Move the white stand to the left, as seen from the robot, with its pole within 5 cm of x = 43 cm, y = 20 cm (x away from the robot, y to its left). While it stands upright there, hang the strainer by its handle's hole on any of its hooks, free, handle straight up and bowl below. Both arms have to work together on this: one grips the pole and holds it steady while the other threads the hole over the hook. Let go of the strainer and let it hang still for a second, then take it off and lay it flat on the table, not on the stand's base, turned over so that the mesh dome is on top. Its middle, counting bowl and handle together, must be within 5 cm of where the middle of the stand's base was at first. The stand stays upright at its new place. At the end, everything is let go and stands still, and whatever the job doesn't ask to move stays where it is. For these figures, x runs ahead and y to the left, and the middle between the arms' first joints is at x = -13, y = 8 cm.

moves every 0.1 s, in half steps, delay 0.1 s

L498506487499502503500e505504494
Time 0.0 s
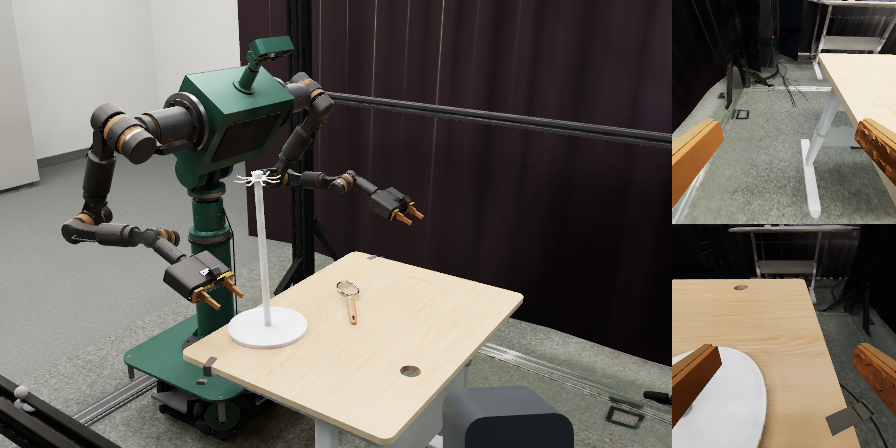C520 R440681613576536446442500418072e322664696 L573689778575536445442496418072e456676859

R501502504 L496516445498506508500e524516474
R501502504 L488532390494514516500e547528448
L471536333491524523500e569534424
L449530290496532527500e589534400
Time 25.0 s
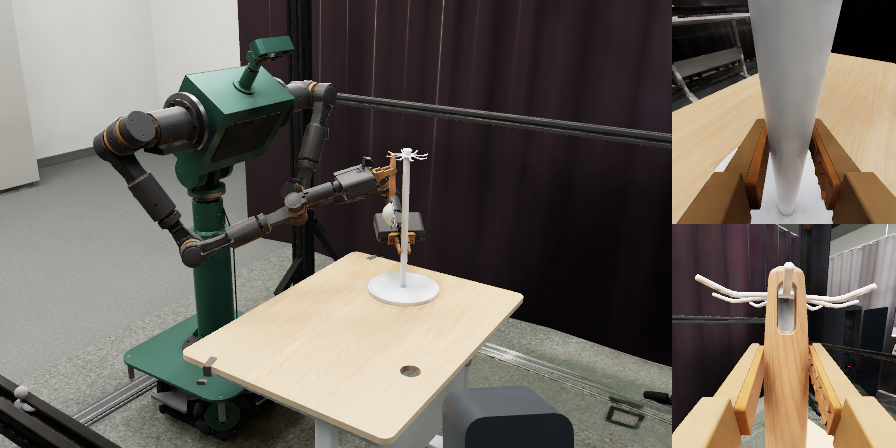C520 R545620692595473518518498402022e407673671 L554683695506530405400501494019e480674797

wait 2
R500500500500500500540
R500500500500500500540
R500500500500500500540
R500500500500500500533
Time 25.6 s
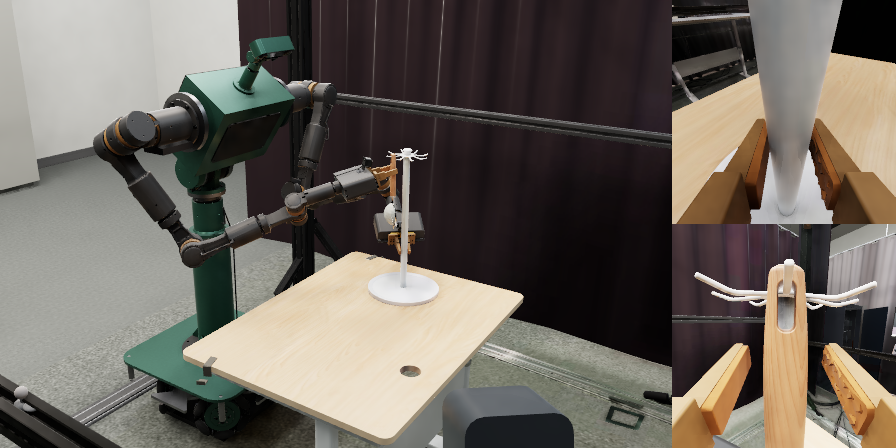C520 R545620692595473518518498402050e407673672 L554683695506530405400501494019e480674797

R500500500500500500522
R500498500500500500510
hold
hold
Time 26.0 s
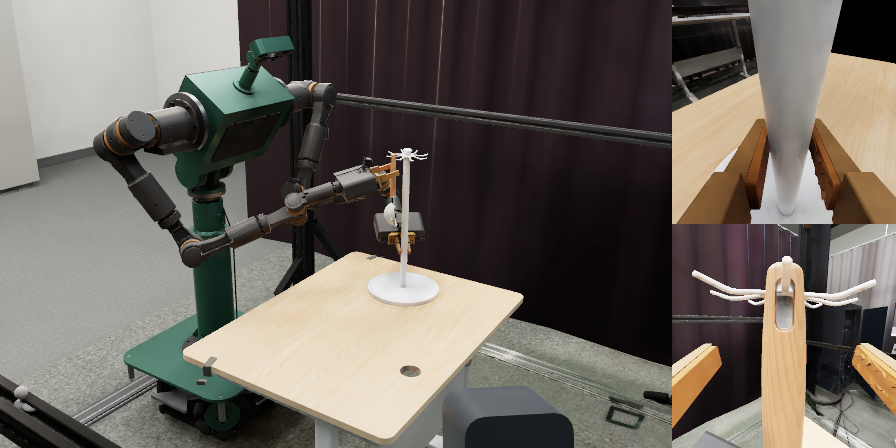C520 R545621692595473517517498402072e407673672 L554683695506530405400501494019e480674797

hold
hold
hold
hold
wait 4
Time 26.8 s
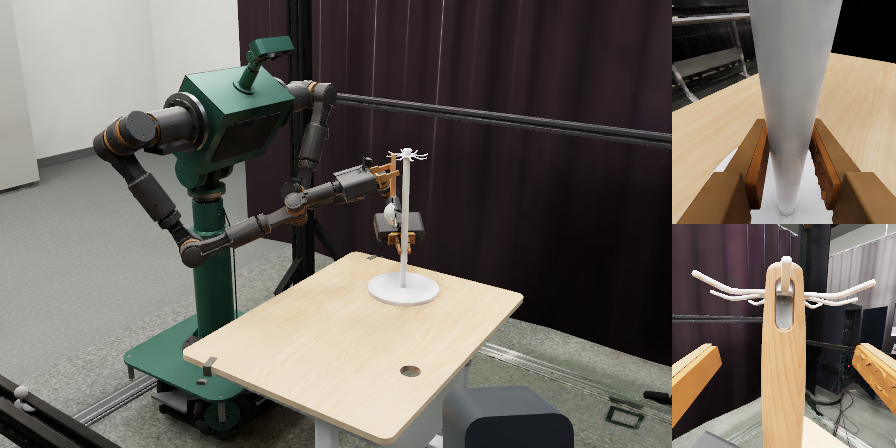C520 R545621692595473517517498402072e407673672 L554683695506530405400501494019e480674797

hold
hold
hold
hold
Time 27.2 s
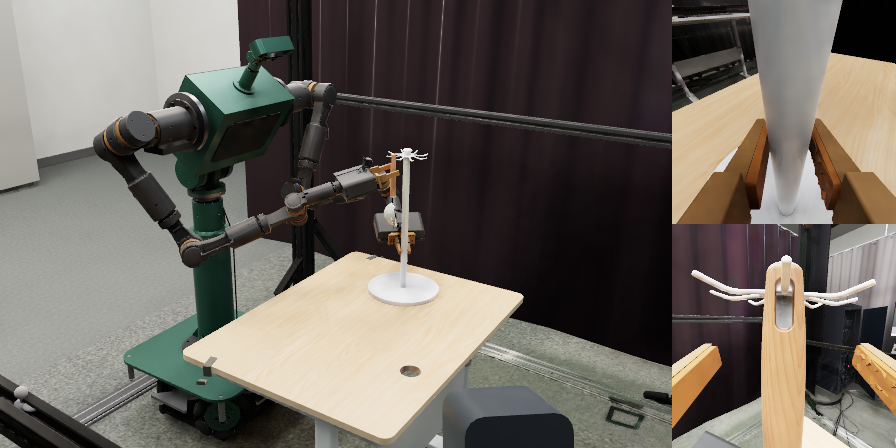C520 R545621692595473517517498402072e407673672 L554683695506530405400501494019e480674797

hold
hold
hold
R501500502500500500473
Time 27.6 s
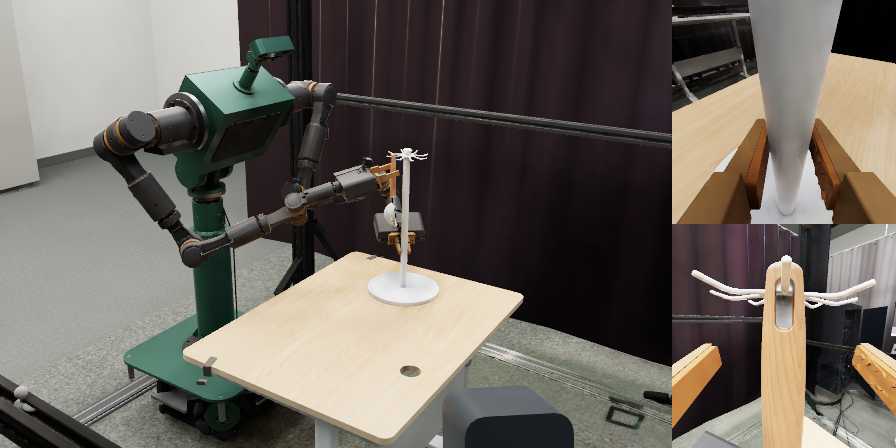C520 R545621692595473517517498402072e407673672 L554683695506530405400501494019e480674797

R505502504500500500473
R504500502500500500460
R500500500500500500460
R500500500500500500460
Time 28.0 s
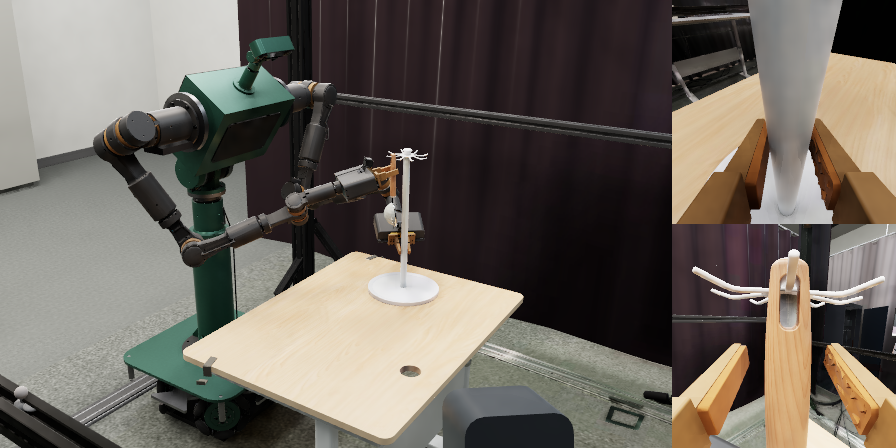C520 R545621693595473517517498402030e407673672 L554683695506530405400501494019e480674797

R500500500500500500471
R501498502500500500479
R500500500500500500479
R500500500500500500479
R492490498
R481480496
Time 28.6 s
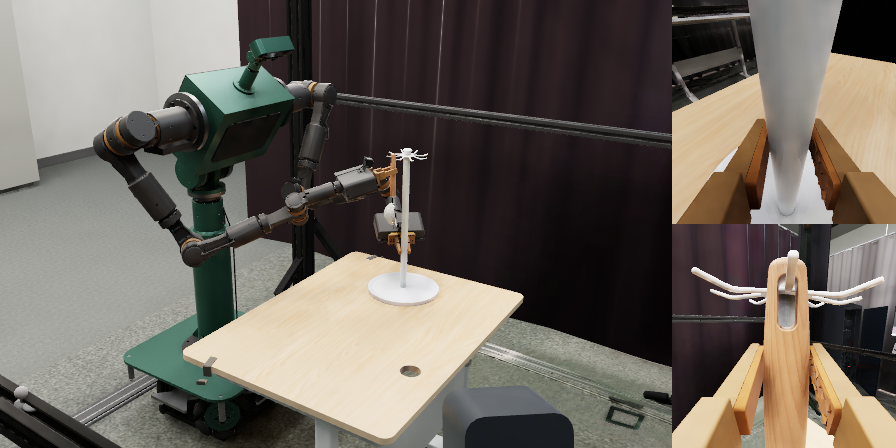C520 R545620693595474517517498401022e407673670 L554683695506530405400501494019e480674797

R473480496
R471480496
R464476493
R457472493
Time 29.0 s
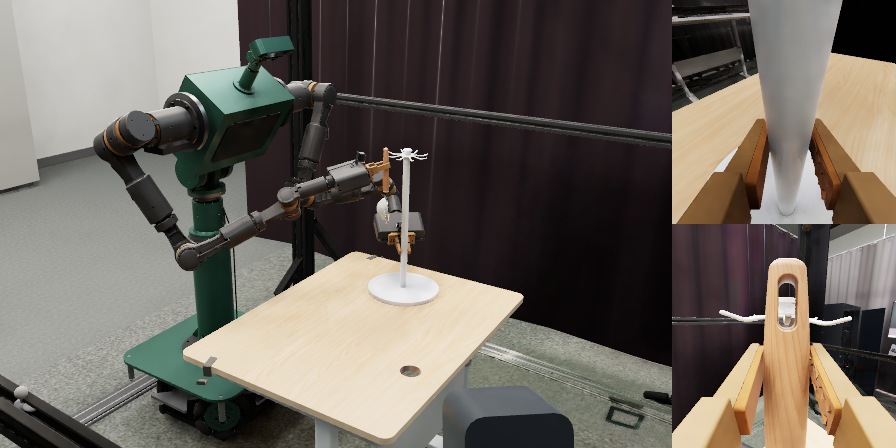C520 R538615691595474517517498401022e405674663 L554683695506530405400501494019e480674797

R457472493
R462474494
R479486497
R494496499e496504508
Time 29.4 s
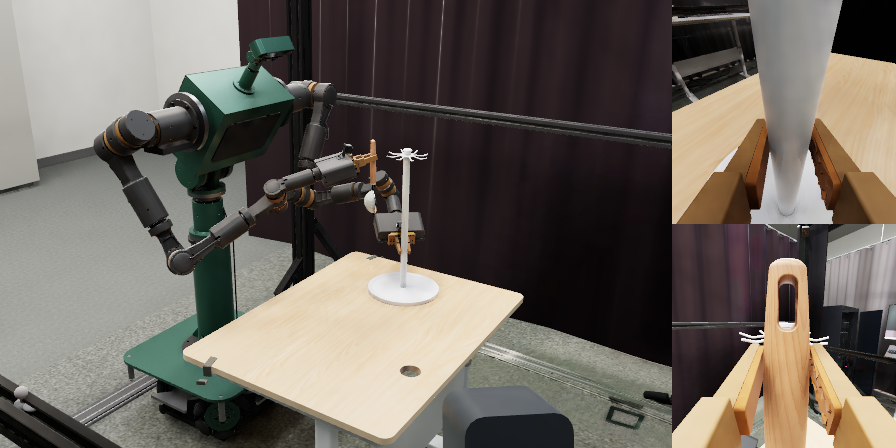C520 R530610690595473517517498402022e402674656 L554683695506530405400501494019e480674797

Re498504511
hold
hold
hold
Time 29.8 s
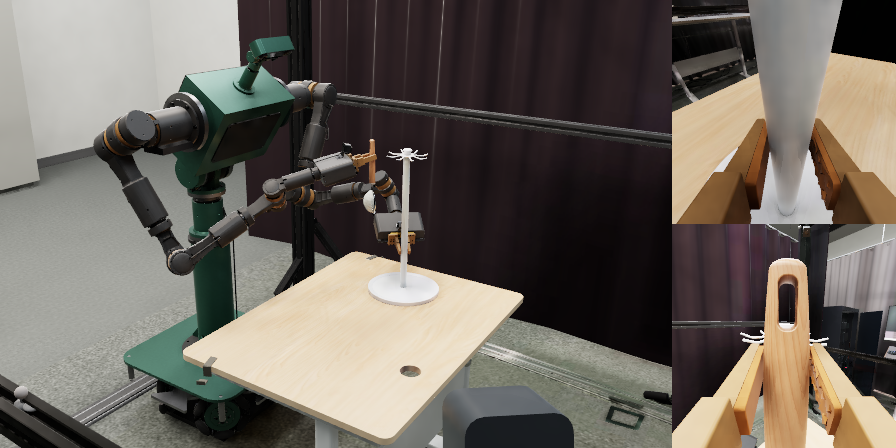C520 R531610690595474517517497402022e402674656 L554683695506530405400501494019e480674797

R503502493501502502490e500500500
R508506473503508505490e501500502
R513512445506516508490e502500506
R517518418510522510490e502502511
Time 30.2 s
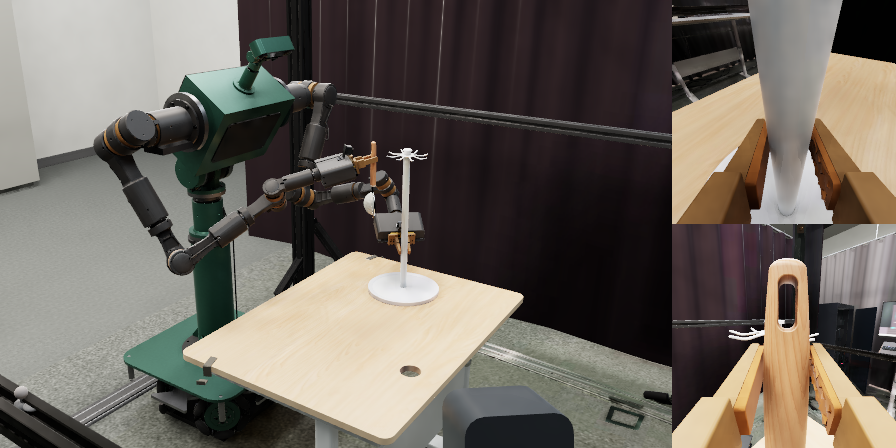C520 R532612684597477510511500401022e402674657 L554683695506530405400501494019e480674797

R517528394513528515490e503502515
R514540374516534520490e507502517
R505554361520540525490e506500520
R490572354522542529490e507502522
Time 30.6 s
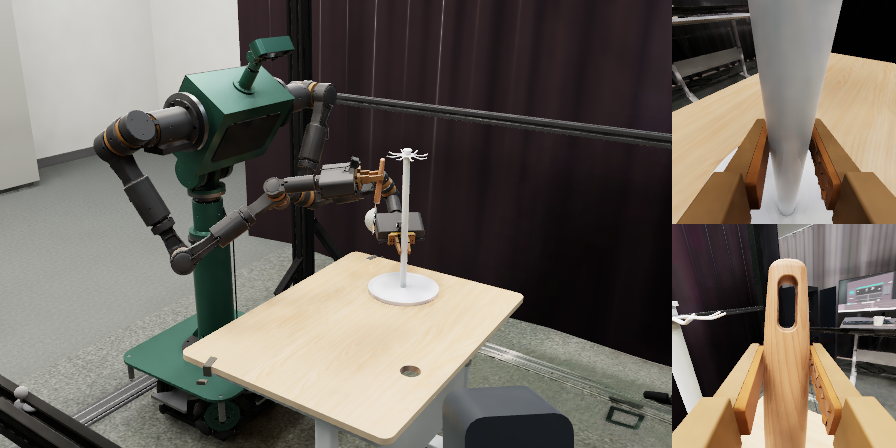C520 R535621656598493482483512402022e403674660 L554683695506530405400501494019e480674797

R476584354526542531490e504502524
R458604357529544536490e505502525
R441616371532542536490e504502527
R425626389533540538490e505502528
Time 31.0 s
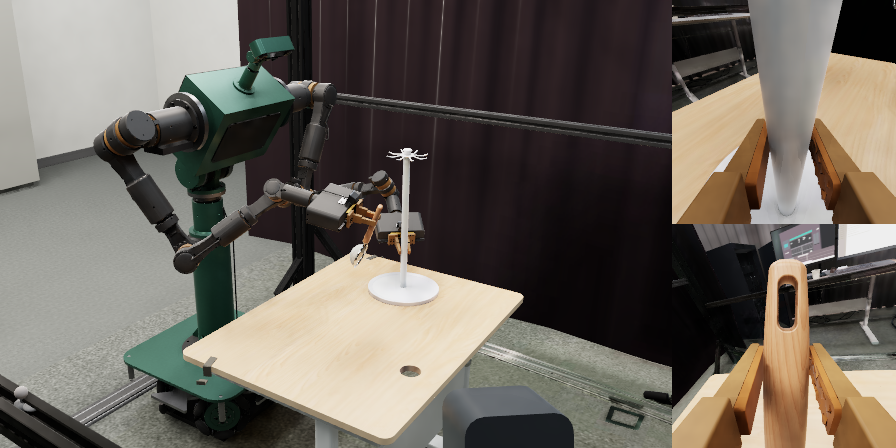C520 R526643625585525453448523418022e405674666 L554683695506530405400501494019e480674797

R409634412535538541490e506500530
R397638437538536542490e506500530
R391634461540532541490e506500530
R386628486541528542490e508498529
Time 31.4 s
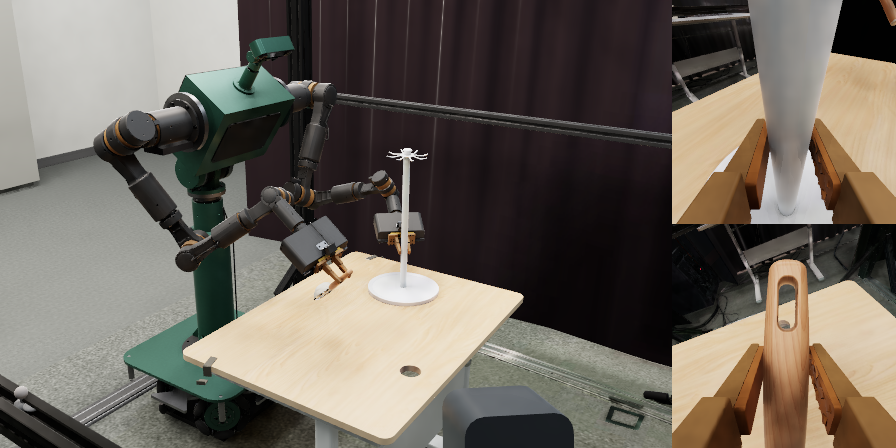C520 R503674610555564446420522444022e405675672 L554683695506530405400501494019e480674797

R386618507540526541490e506498527
R393602524538522535490e504498527
R401586536537518533490e502498525
R410570542533514531490e505498521
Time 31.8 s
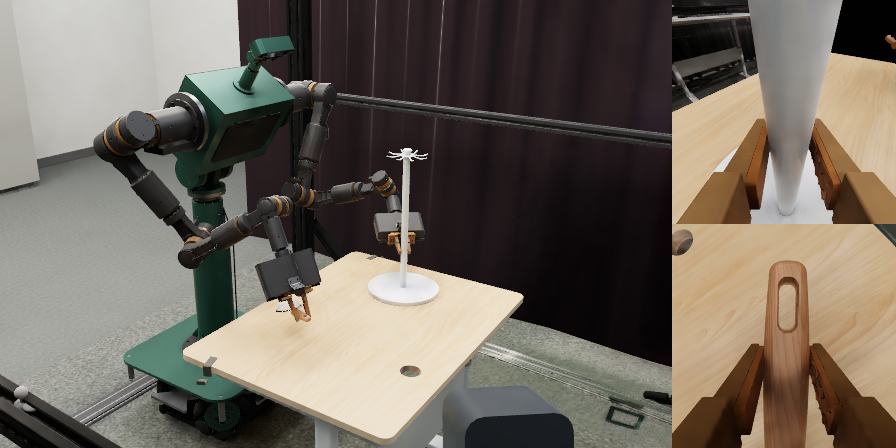C520 R478698614524590462407510464022e406674677 L554683695506530405400501494019e480674797

R426552543529510524490e502498521
R441540541522508519490e501498516
R458526531516506513490e501498512
R476514519510502508490e502498506
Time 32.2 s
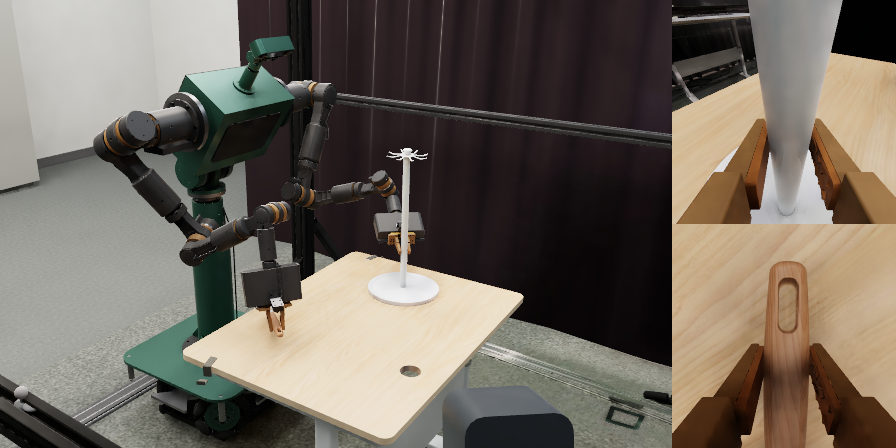C520 R465707622507597478404501472022e407674681 L554683695506530405400501494019e480674797

R492504506e501500502
hold
hold
hold
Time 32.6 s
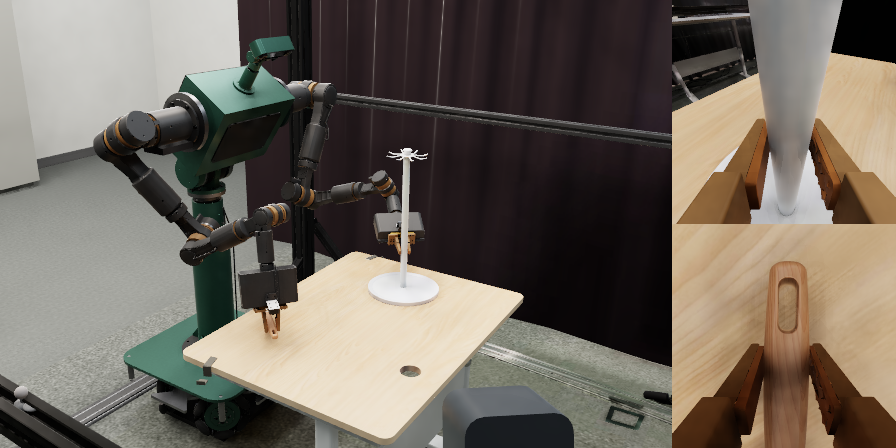C520 R464707623506598480404500471022e407674681 L554683695506530405400501494019e480674797

hold
R501504502
R501508502
R500508500
R500506500
R500506500
R500504500
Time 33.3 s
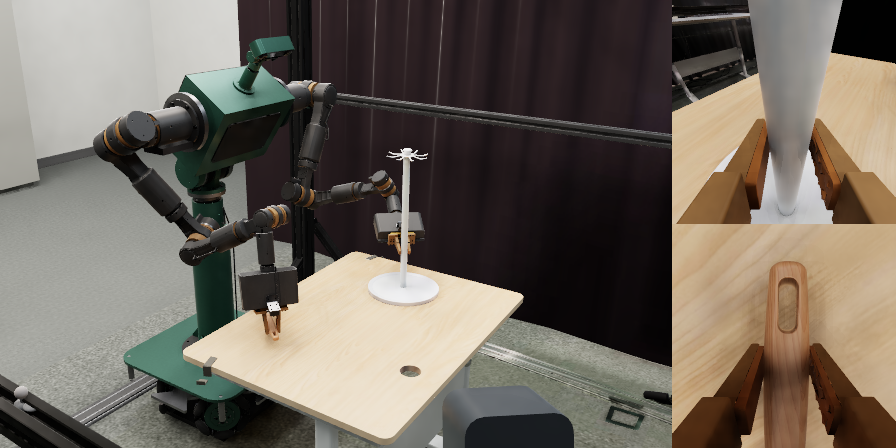C520 R464709623506598480404500471022e406674682 L554683695506530405400501494019e480674797

R500506500
R500508500
R498508501
R498506501e490504490
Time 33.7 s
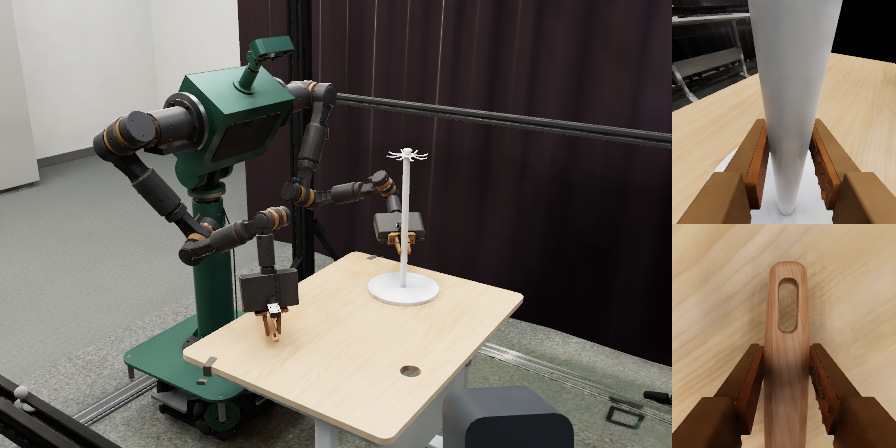C520 R464710623506598480404500471022e406674682 L554683695506530405400501494019e480674797

R500506500e491504487
R499504498
R500506500
R500506500
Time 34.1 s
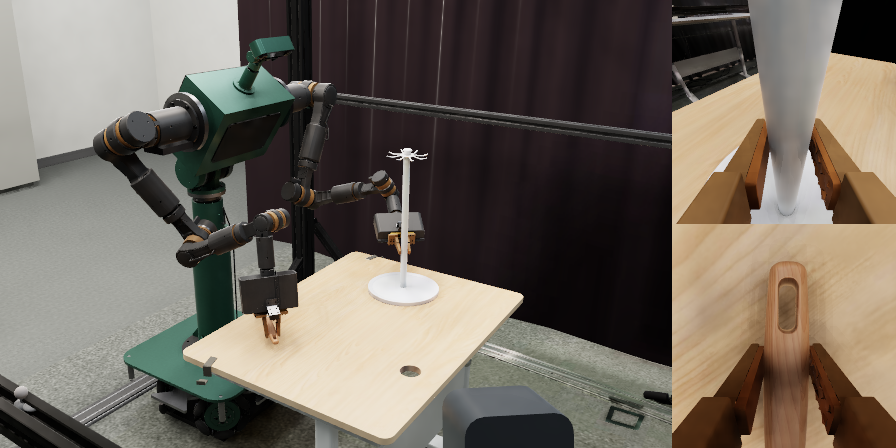C520 R464711623506598480404500471022e404675681 L554683695506530405400501494019e480674797

R500506500
R500508500
R500508500
R500504500
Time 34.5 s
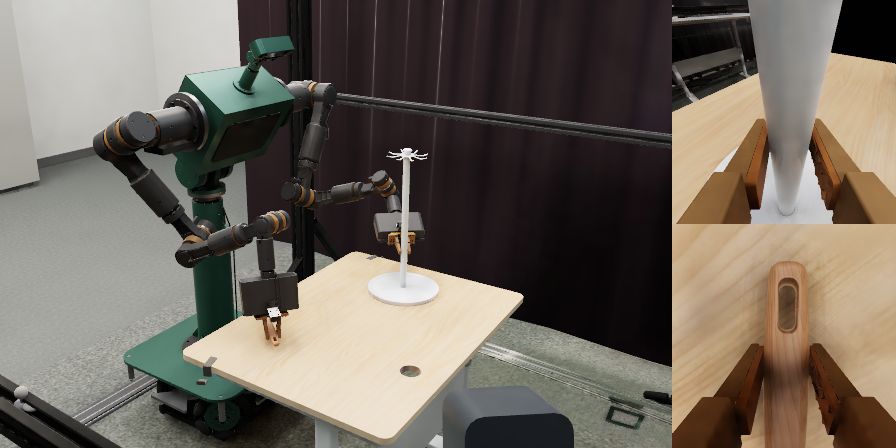C520 R464713623506598480404500471022e404675681 L554683695506530405400501494019e480674797

R500504500
R500506500
R500508500
R501508502
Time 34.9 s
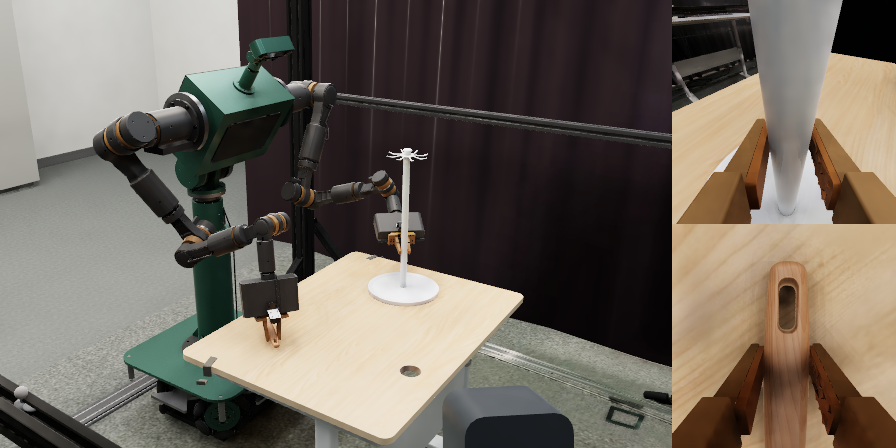C520 R464714623506598480404500471022e403675681 L554683695506530405400501494019e480674797

R498506501
R500500500
R500500500
R498500501
R498498501
R498498501
hold
R500500500500500500519 L500500500500500500522
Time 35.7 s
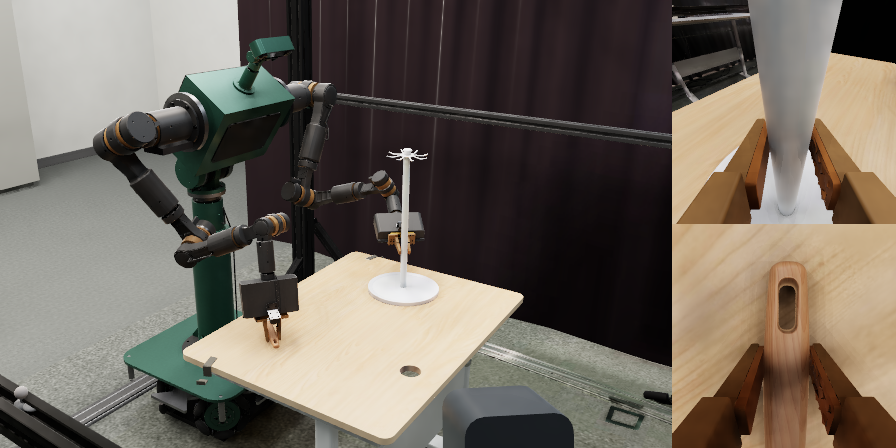C520 R464714623506598480404500471022e403675681 L554683695506530405400501494019e480674797

R500500500500500500519 L500500500500500500522
R500500500500500500514 L500500500500500500517
L500500500500500500505
hold
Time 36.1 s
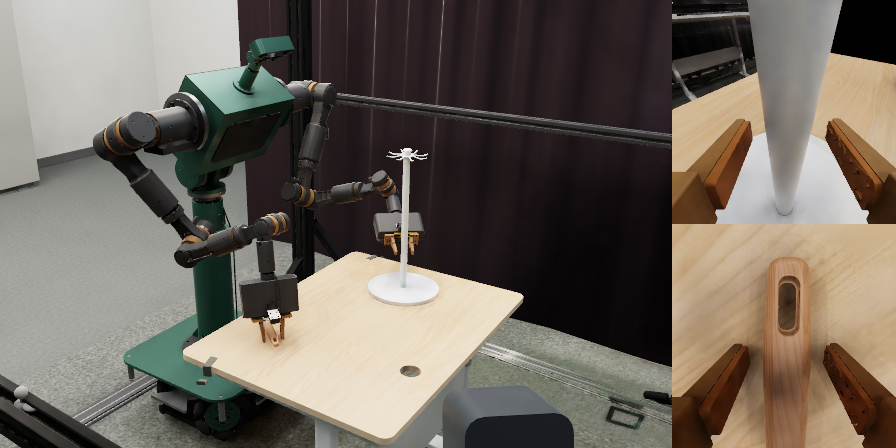C520 R464714623507598480404500471040e403675681 L554683695506531405400499493040e480674797

hold
hold
R498480504500500500532 L498488516500500500532
R497460509500500500532 L498474533500500500532
R497434517500500500523 L498458554500498500523
